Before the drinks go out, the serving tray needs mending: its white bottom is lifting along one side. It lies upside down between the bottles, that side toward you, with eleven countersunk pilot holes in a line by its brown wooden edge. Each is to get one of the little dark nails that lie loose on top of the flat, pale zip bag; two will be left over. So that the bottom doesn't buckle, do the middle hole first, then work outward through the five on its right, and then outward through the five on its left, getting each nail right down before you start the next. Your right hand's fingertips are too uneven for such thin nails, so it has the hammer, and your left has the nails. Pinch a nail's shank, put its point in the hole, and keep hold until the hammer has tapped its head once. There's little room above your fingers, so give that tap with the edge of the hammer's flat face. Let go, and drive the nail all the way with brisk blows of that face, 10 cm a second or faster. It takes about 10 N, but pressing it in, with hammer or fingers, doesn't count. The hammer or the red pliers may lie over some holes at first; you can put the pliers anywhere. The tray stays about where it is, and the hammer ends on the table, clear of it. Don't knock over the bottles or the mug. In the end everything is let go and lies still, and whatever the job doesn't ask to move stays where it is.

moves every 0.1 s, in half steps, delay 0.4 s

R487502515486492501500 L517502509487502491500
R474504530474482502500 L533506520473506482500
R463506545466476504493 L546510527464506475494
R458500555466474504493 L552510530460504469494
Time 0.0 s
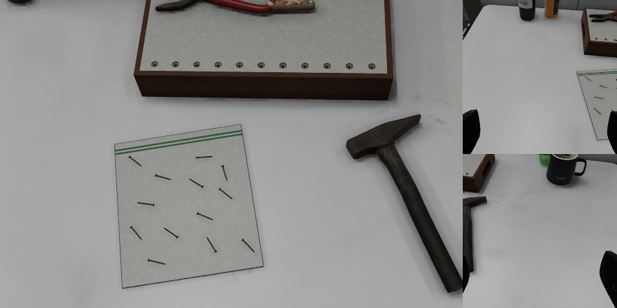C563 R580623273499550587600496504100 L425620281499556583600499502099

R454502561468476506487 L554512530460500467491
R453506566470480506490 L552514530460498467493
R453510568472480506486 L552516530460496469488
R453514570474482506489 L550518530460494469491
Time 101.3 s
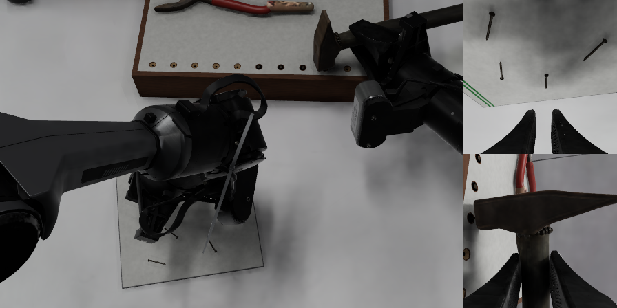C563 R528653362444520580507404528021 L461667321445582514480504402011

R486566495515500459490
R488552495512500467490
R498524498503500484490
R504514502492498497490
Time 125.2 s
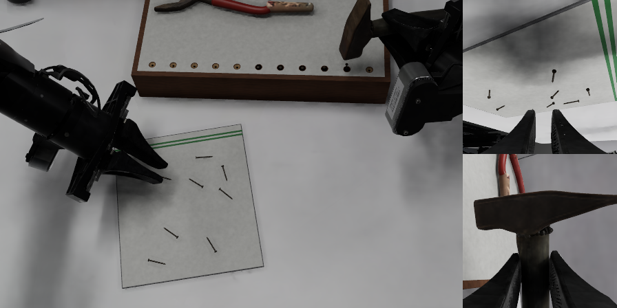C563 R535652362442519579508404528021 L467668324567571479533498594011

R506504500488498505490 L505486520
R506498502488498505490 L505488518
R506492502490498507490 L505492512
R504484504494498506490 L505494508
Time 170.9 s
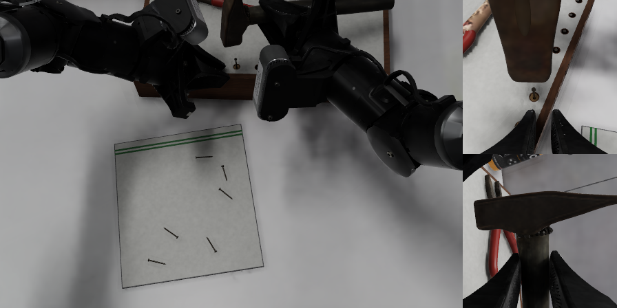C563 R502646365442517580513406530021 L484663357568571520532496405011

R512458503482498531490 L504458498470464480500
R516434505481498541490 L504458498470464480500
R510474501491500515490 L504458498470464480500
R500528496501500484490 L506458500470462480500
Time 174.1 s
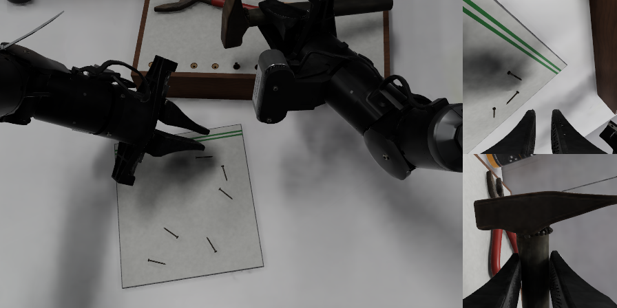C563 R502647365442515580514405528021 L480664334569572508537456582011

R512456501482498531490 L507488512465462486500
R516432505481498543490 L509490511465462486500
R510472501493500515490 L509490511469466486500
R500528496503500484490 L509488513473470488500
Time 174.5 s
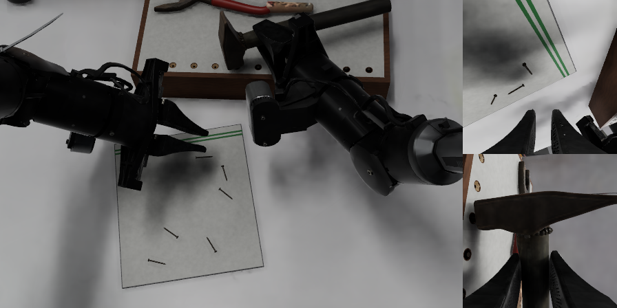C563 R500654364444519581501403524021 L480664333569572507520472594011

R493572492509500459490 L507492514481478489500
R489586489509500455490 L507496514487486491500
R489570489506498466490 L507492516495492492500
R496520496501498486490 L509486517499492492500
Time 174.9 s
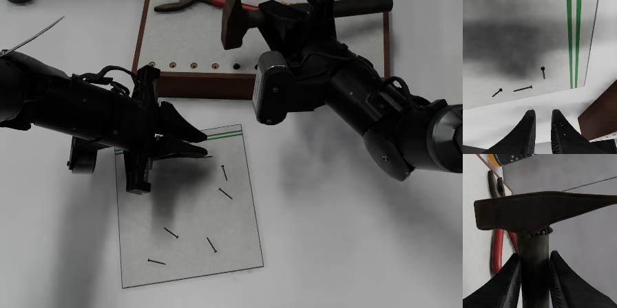C563 R501647365442515580516406529021 L480666332570572505505488599011

R504508500494498496490 L510478521503494492500
R506502502488500503490 L510478521503494492500
R504496502488498507490 L509478519503494492500
R504490502490498507490 L510478521503494492500
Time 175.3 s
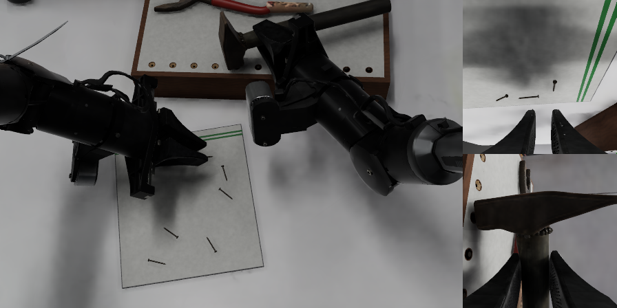C563 R500654364445519581498402521021 L479669331570572503499497600011

R506484504492498507490 L509480519504496494500
R506478504494500506490 L505484514504498496500
R504474506496500506490 L503490508
R504476506496500506490 L502494504
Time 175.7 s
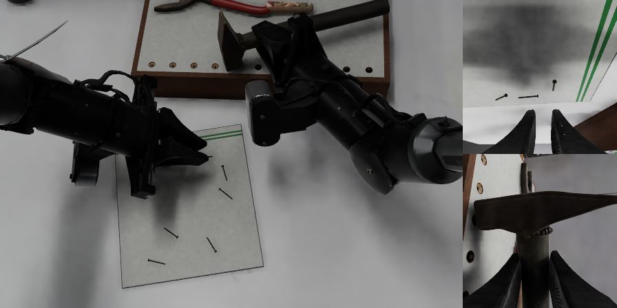C563 R500654364444520580501403525021 L480668331570571504498497600011

R504480506496500506490 L502494502
R504484504 L500496502
R502488504
R502490504
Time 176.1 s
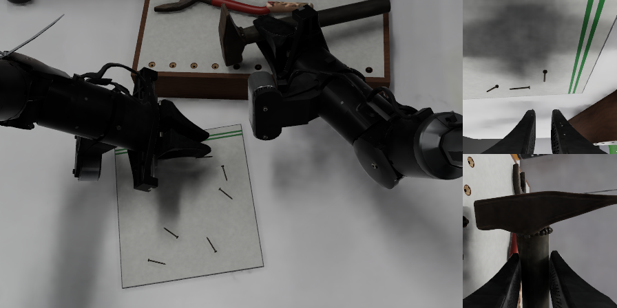C563 R500651364443520580505404527021 L481667333572569505496496600011

R502490504
R502492504
R502492504
R502492502
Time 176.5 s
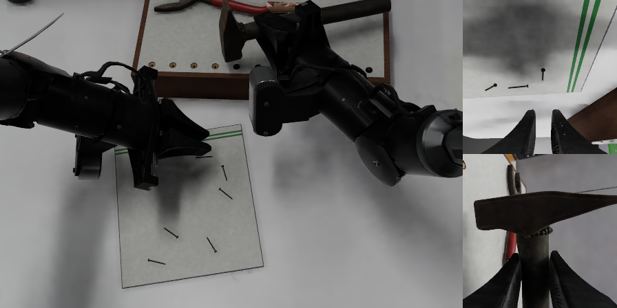C563 R500651365443519580507404528021 L481666334572569505496496600011

R502494502
hold
hold
hold
hold
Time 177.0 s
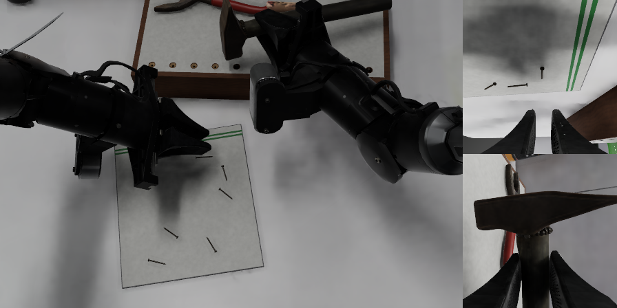C563 R501650365443520580507404528021 L481666334572569506496496600011

R506484498495500514490 L500508498498500500500
R512470495490500531490 L498516498
R506504494497500512490 L498520498494500500500
R497544492507500485490 L498526498492500501500
R491580487513498461490 L498530498492500501500
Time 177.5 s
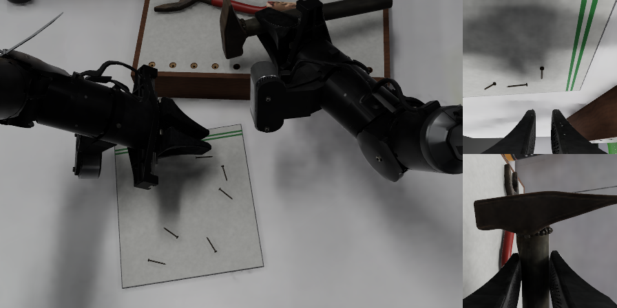C563 R501649365443520580508405529021 L481666334572569506496496600011

R487604483513500451490 L498532496492500501500
R493550488503500482490 L496530496494500500500
R502486496495500514490 L498528496
R512460499484500533490 L498524496
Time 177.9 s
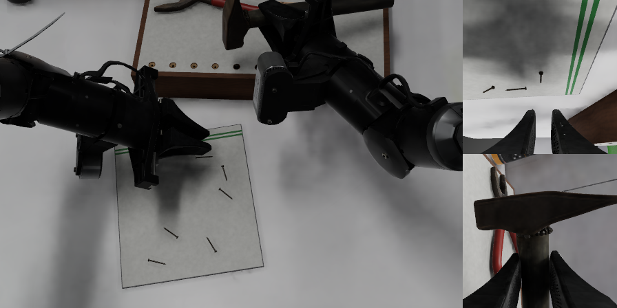C563 R501650365443518580508404527021 L481668334572569505496498600011

R516436501483500543490 L500522498
R508480497493500515490 L498522498
R498538494503500484490 L498522498
R491586487509500459490 L498522498
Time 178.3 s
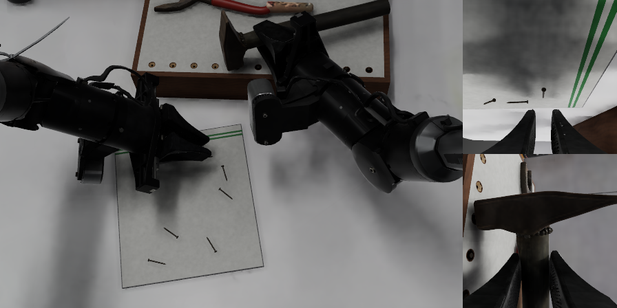C563 R500652365443519580507404528021 L480671334572570503496500600011

R485606483513500451490 L498522498
R493548488503500482490 L498520498
R502482500495500514490 L498518498
R512462499484498531490 L498516498
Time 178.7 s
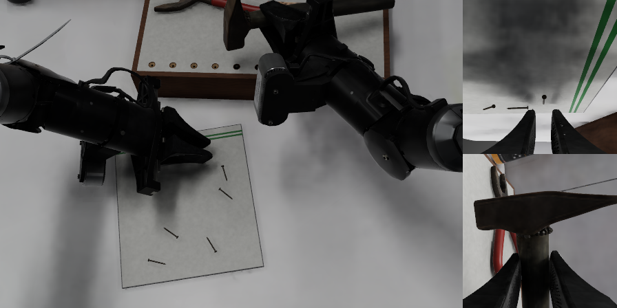C563 R502649365443517580511405528021 L480672334572569503496500600011

R516436499483498543490 L496516498
R508478497493500515490 L496514498
R498536494503500484490 L496508500
R489582487511500459490 L498504500
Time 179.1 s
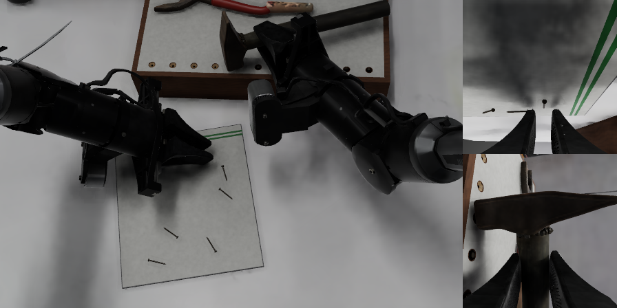C563 R501653365443519580507404528021 L481673334572569503496500600011

R485596483511500455490 L498504498
R487576485508500465490 L498504498
R494526494503500488490 L498504500
R502516496494500496490 L498504500
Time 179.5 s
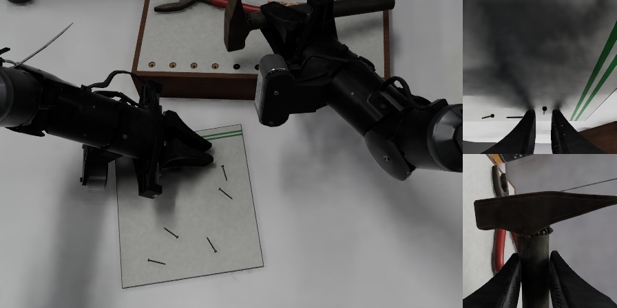C563 R502651365443518580508404527021 L480674334572569503496500600011

R504508498490500503490 L498504498
R504502498490500505490 L498504498
R502496500492498507490 L498504500
R504490502494500506490 L498504498
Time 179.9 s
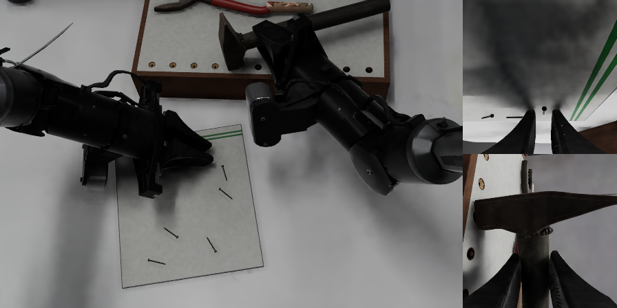C563 R500654365445519581498402522021 L480674334572569503496500600011

R504486502497500508490
R502484502497500508490
R502484502497500508490
R502486502
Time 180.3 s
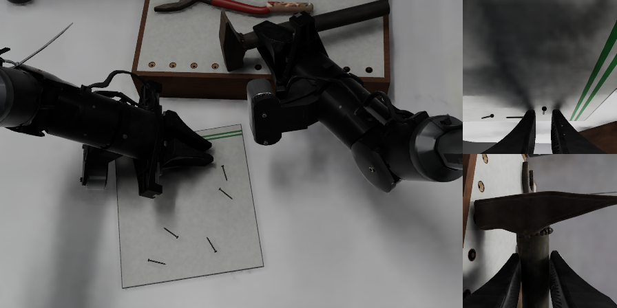C563 R500654365444521580502404527021 L480674334572569503496500600011

R500492500
hold
hold
hold
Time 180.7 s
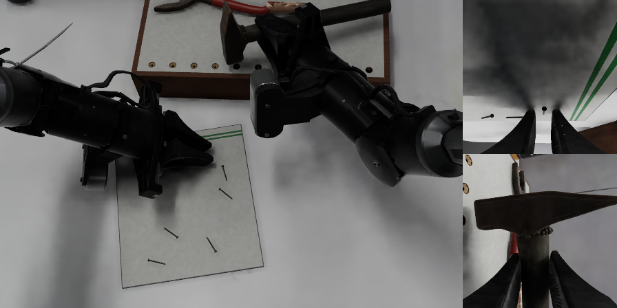C563 R501651365443520580506404528021 L480674334572569503496500600011

hold
L500502498498500500488
L500502498498500500488
hold
hold
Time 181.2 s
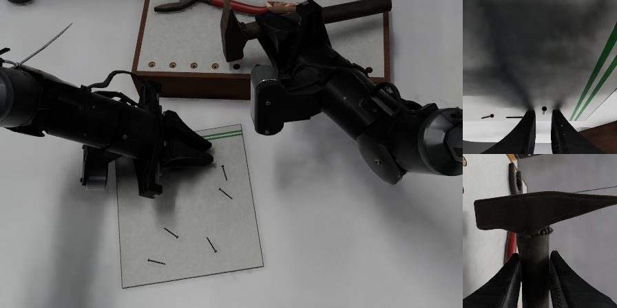C563 R501651365443520580506404528021 L480674334572569503496500600011

hold
hold
hold
hold
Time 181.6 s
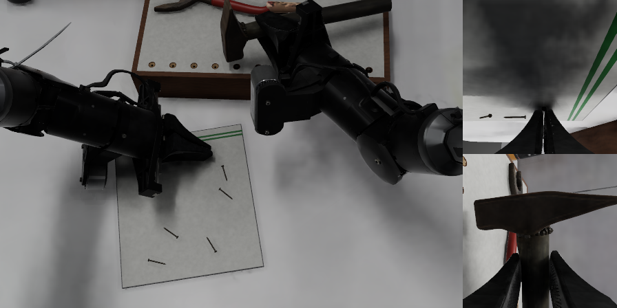C563 R501651365443520580506404528021 L480674334572569504495500600000

L500484500
L500466498
L500468498
L502470502
L506470506
L509470507506502496500
L509470507506502496500
L509470507506502496500
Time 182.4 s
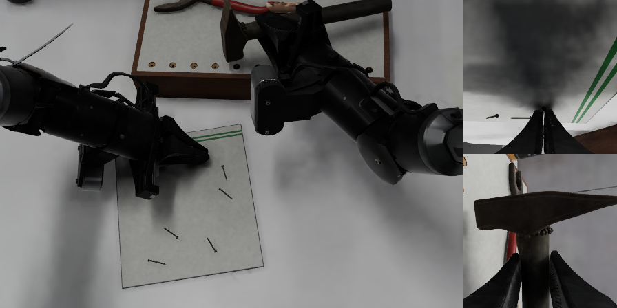C563 R501651365443520580506404528021 L479674333571571502495503600000

L509474507504500496500
L506482506
L506488504
L506492502
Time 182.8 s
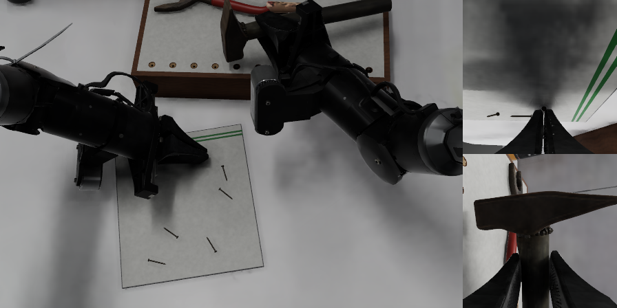C563 R501651365443520580506404528021 L479673333570571502495502600000

L504494502
L502496502
hold
hold
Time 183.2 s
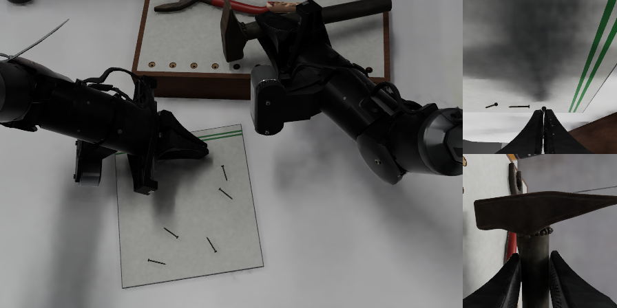C563 R501651365443520580506404528021 L479671333571570503495501600000

hold
R501490508502500496490 L500478504512506499500
R501480514503500492490 L501458508522510500500
R499482512503500492490 L501458508532520502500
R501486508504500496490 L498470502536528503500
R500496504 L498484500538532505500
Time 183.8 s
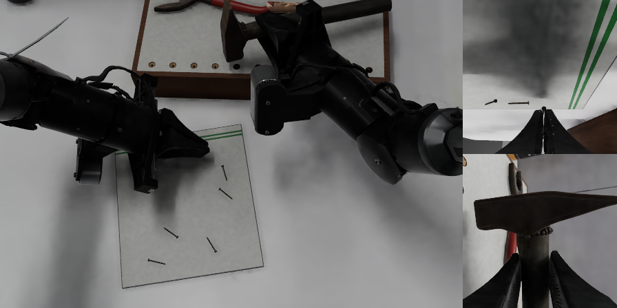C563 R501651365443520580506404529021 L480670334572570503495500600000

L496486500539534507500
L496488500539534509500
L496488502541534509500
L496490506541536509500
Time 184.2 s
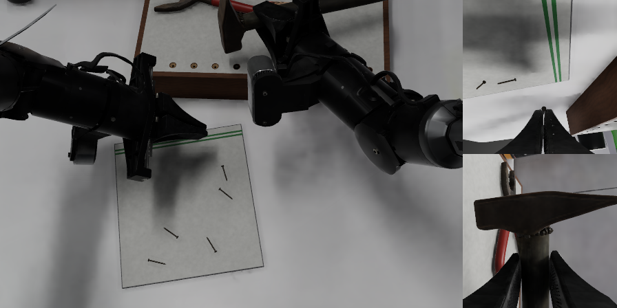C563 R500648366444520580504404528021 L480663336572569508505484599000

L497490508541536509500
L495492510541534509500
L495490512543534509500
L495490512543534511500
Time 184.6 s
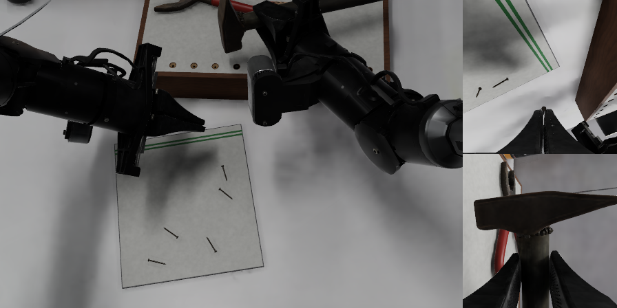C563 R500648367444520580504404527021 L479661337572569510525462589000

L493492515543534511500
L493494517543534513500
L491494519543534513500
L491494521543534513500
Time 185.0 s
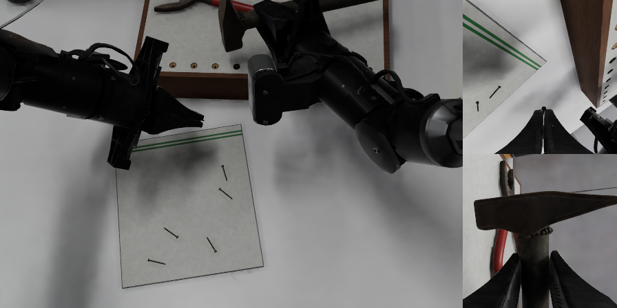C563 R501648367444520580504404527021 L479659338571569511542445573000

L492496523543534513500
L490496523543532513500
L490498523543532513500
L490500523541532515500
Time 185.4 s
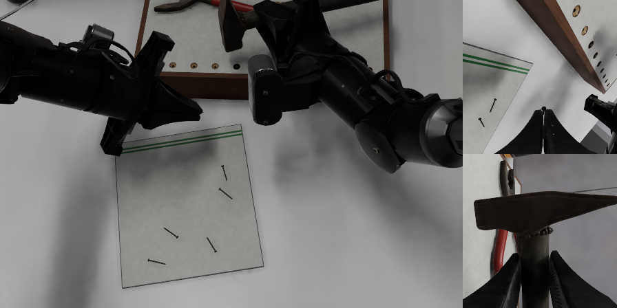C563 R501648367444520580504404527021 L479657340571570513554435553000

L488500525541532515500
L488500525541532515500
L488502525541532515500
L488506525541534515500
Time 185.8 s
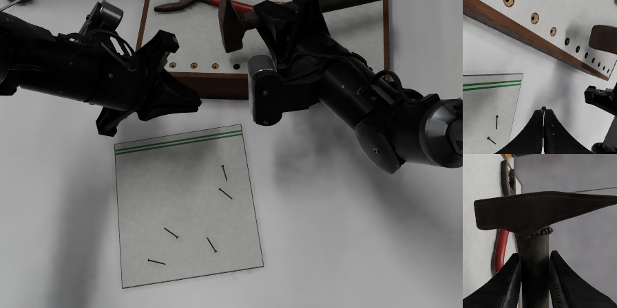C563 R501648367444520580504404527021 L479656343570570515566429523000

L488508525541532515500
L488510525539532515500
L488512525539532517500
L488514527539532517500
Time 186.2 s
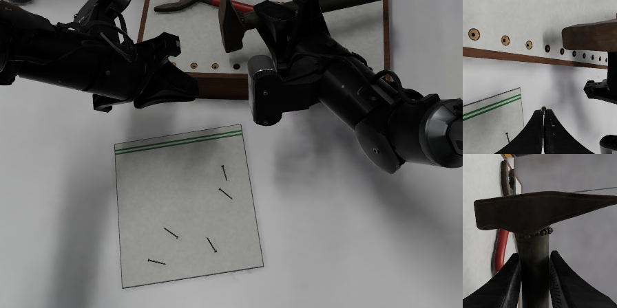C563 R501648367444520580504404527021 L478654347569570517572431494000

L488514527537532517500
L488516527537532517500
L488516527537532517500
L490516527537532517500
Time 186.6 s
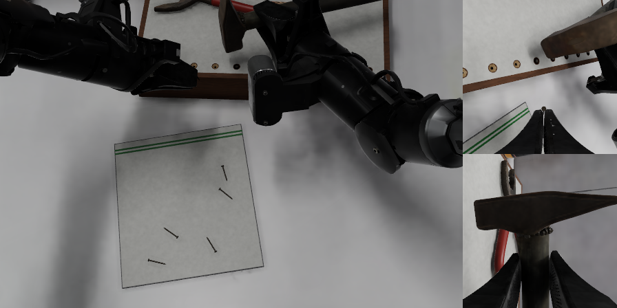C563 R501648367444520580504404527021 L478653350568571519572439466000

L490516529537534517500
L490516529537534517500
L490518527537534517500
L492518525535532518500
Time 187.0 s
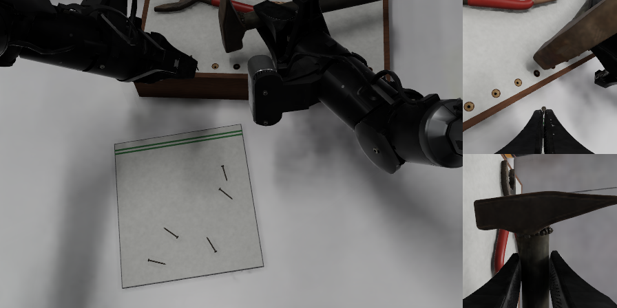C563 R501648367444520580504404527021 L478652353567571521567454442000

L492520525535532518500
L494522527535534518500
L496522526535534518500
L500528524531534516500
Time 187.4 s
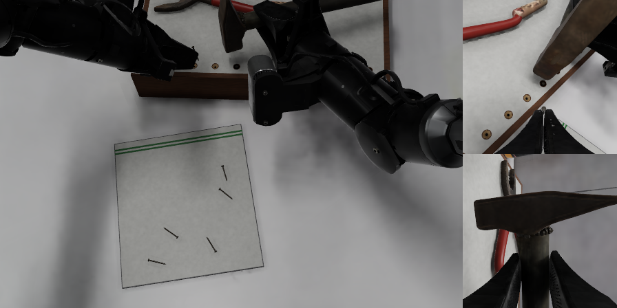C563 R501648367444520580504404527021 L478653357566571522556472422000

L504532522527530516500
L505530518521522513500
L507528508511514509500
L508526501502510506500
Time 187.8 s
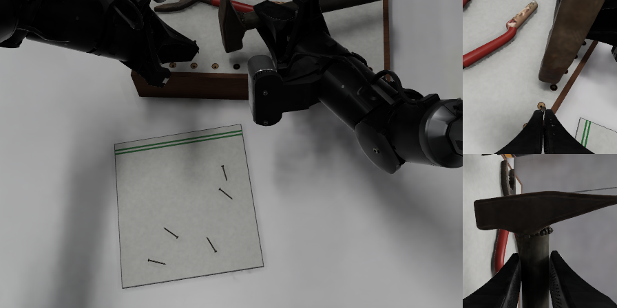C563 R501648367444520580504404527021 L478653361566572523541492409000

L510526499498508504500
L510524497498506504500
L511524491
L513522489
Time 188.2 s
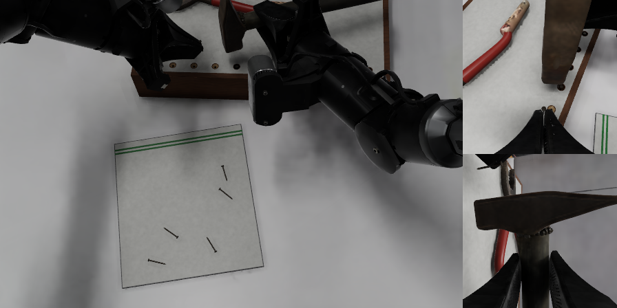C563 R501648367444520580504404527021 L479656362565573522532501405000

L510520493
L504520496
L500520496
L500520498
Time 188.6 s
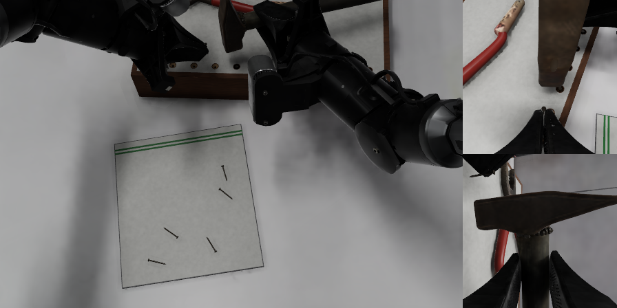C563 R501648367444520580504404527021 L481657362565573521529501404000

L498520498
L500516498
L500510498
L500504500
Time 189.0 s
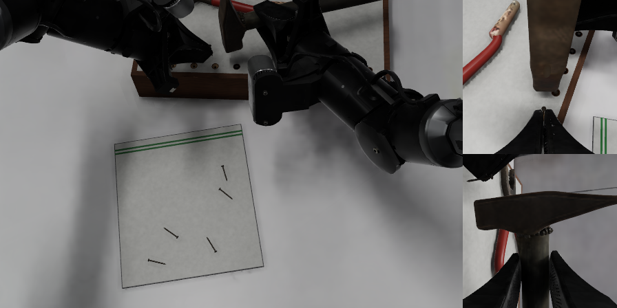C563 R501648367444520580504404527021 L482657362565573520529501404000

hold
hold
hold
hold
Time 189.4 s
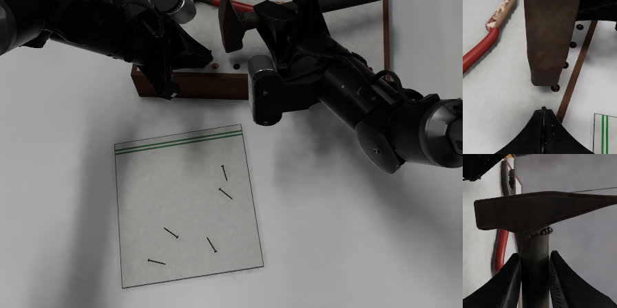C563 R501648367444520580504404527021 L481659361564574520529500404000

L502502498
L504506496
L504508496
L502508496
L502506498
L500504500
L500504500
L500504500
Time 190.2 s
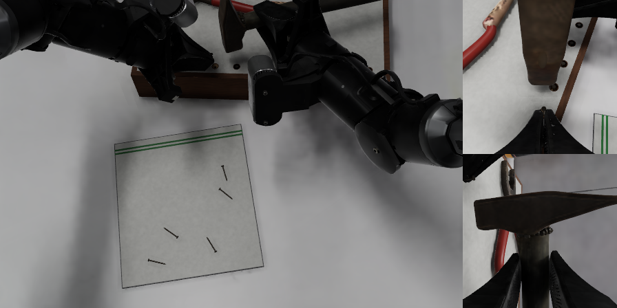C563 R501648367444520580504404527021 L482660361564574520529501404000

R500498498 L500506500
R500496498 L500508498
R498494498500500498490 L500508498
R496492496 L500510498
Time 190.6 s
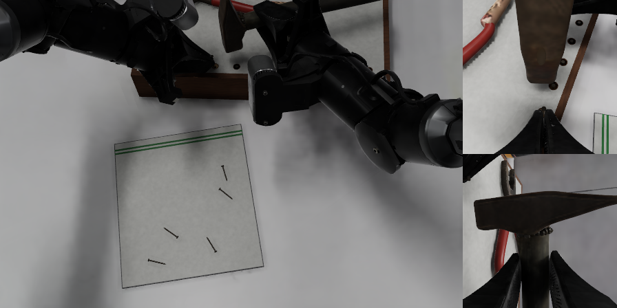C563 R501648367444520580504404527021 L482661361564574520529501404000

R494488496 L500510498
R492482497 L500510498
R488480495 L498510496
R486482495500500502490 L498508496
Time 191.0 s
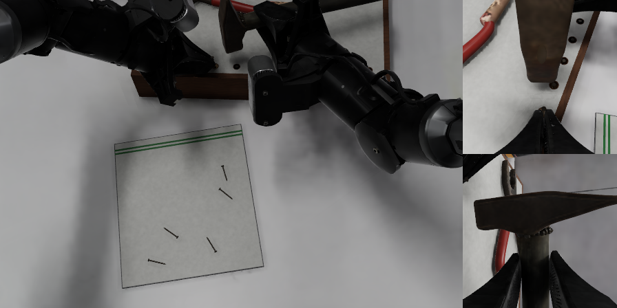C563 R501649367444522580502404528021 L482662361564574520529501404000

R486486495 L498506496
R488488495 L498506496
R492492497 L498506494
R492494497 L495506492
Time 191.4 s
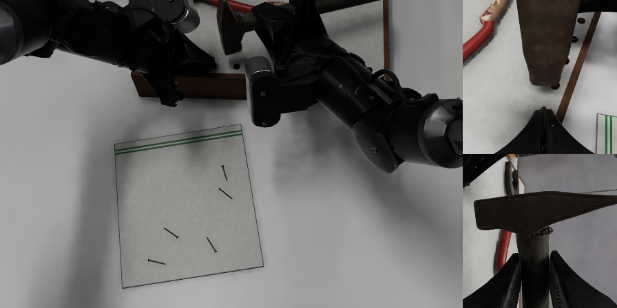C563 R500648366444522580501404528021 L482663361564574520529501404000

R494494498 L495506492
R496496498 L495506492
R496496498 L495506492
R496496498 L495506492
